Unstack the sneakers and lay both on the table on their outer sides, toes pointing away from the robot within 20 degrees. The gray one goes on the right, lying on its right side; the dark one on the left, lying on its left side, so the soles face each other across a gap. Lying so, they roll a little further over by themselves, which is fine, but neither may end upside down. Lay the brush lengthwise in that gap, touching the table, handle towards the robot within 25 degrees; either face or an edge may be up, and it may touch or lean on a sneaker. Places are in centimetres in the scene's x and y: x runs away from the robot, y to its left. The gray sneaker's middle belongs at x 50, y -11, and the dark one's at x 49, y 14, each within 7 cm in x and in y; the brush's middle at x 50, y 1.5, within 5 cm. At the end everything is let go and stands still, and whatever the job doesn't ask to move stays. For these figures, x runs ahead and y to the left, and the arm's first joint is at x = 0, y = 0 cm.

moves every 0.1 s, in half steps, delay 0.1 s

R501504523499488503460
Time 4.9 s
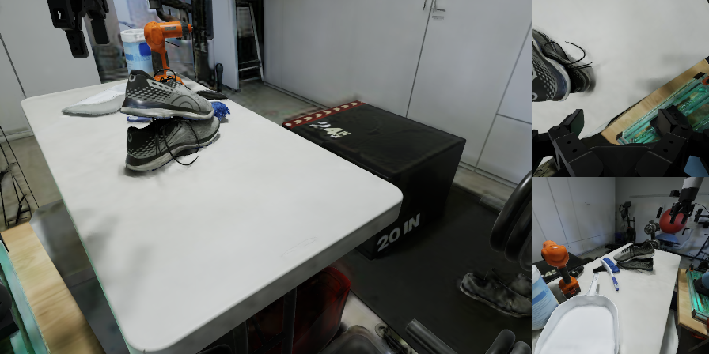C533 R428527394499600501503501400085

R502508546497478503460
R503514591495456506460
R505520628492436509490
R506526660491422511468
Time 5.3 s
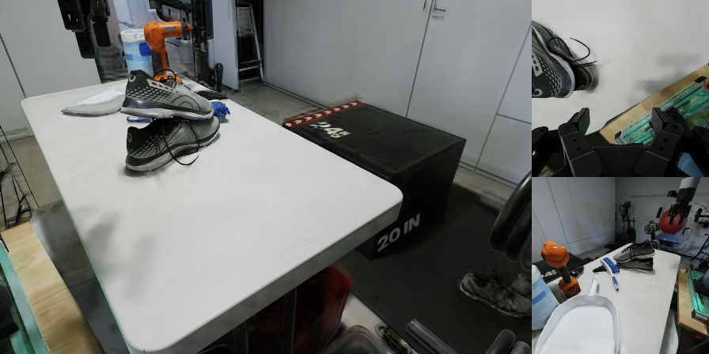C533 R428528399498600500512500401065

R505530677492414513482
R504532687490408514495
R503534692490408514495
R504534694490406514500
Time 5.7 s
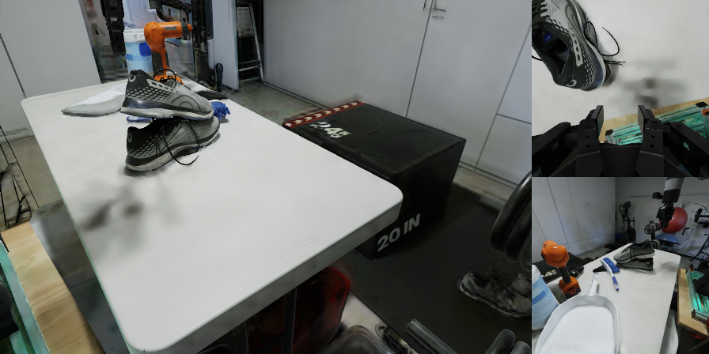C533 R429531419494600495545498411041

R504534694490406514500
R502532675492414513500
R500528655492424513500
R500524621493440511500
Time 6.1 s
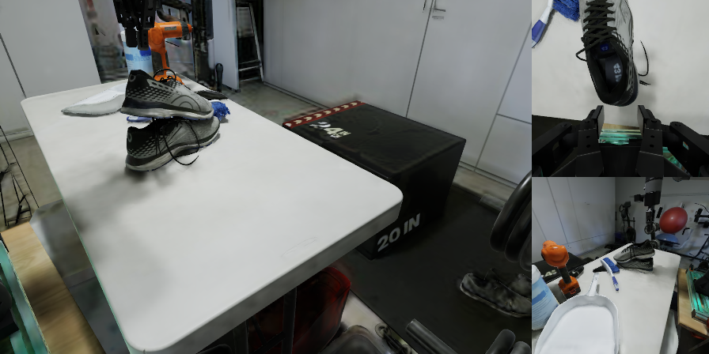C533 R430534442492599488575498434040

R500520594494454508500
R500514561495470506500
R499510536497482503500
R498506520499490503500
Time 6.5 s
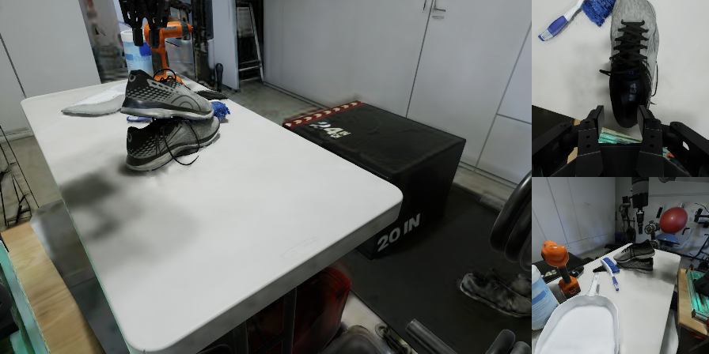C533 R431536455491598484587500451040

R499504509
R497504505
R498504501
R498504501
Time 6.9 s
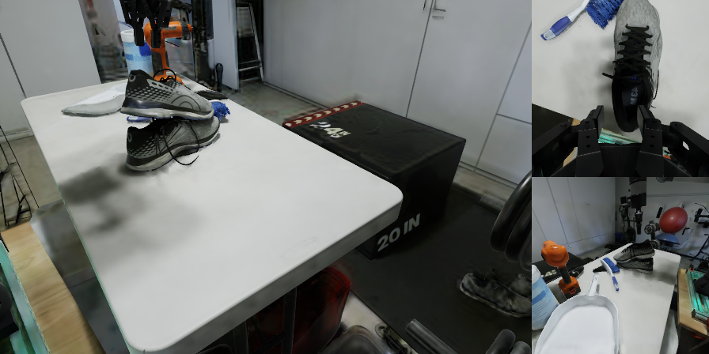C533 R431537456491598484589500454040

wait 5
R498508507490500503500
R495518516483502507500
R492542513480502510500
R488562510478502511500
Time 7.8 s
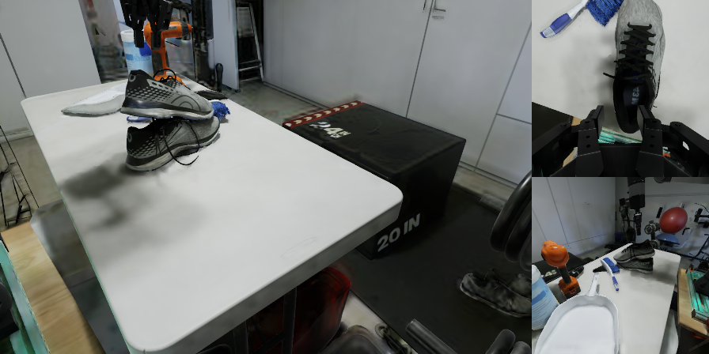C533 R430538457489597480589501454040

R487580498483502507500
R486590488489502505500
R485592479494500502500
R487592477
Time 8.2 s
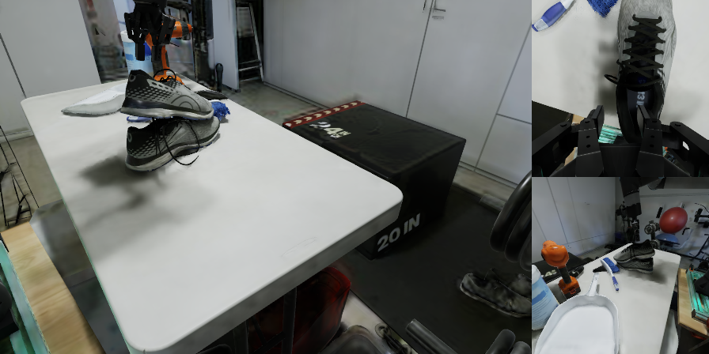C533 R428547457485595473588501453040

R488582476
R489570478
R492560480
R492552482
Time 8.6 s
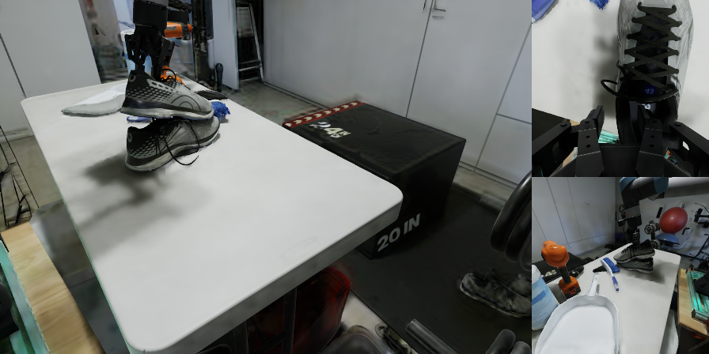C533 R427558455485595472588501453040

R495542483
R498536486
R498528488
R499520490
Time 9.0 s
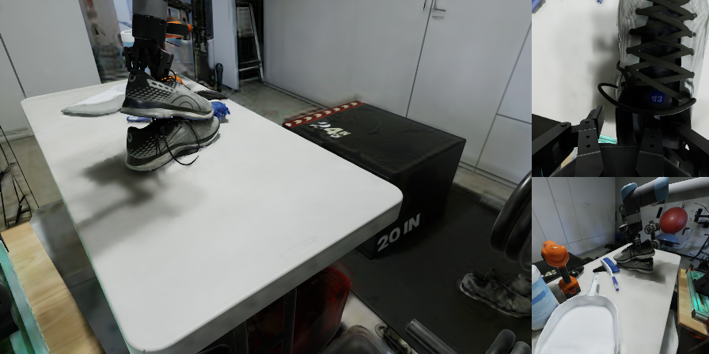C533 R425564453485595472589501454040

R501512491
R502504493
R503500495
R503498497
